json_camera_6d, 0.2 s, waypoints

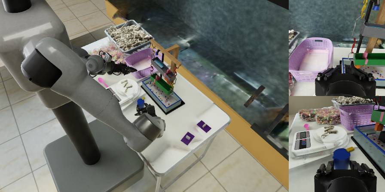R -21 55 1299, -28 -32 91, 95 -25 20, 45. L -56 -165 1279, 75 -1 66, 54 59 -60, 10. Camera 1059, 0 -63 -77
{"right": {"position": [-0.021, 0.055, 1.299], "rotation": [-0.160, -0.916, -0.368, 0.947, -0.248, 0.204], "gripper": 0.045}, "left": {"position": [-0.056, -0.165, 1.279], "rotation": [0.388, -0.809, -0.443, 0.540, 0.588, -0.602], "gripper": 0.010}}

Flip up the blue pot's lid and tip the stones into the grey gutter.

{"right": {"position": [-0.021, 0.036, 1.276], "rotation": [-0.158, -0.913, -0.376, 0.944, -0.251, 0.213], "gripper": 0.000}, "left": {"position": [-0.058, -0.160, 1.273], "rotation": [0.384, -0.825, -0.415, 0.437, 0.558, -0.705], "gripper": 0.000}}
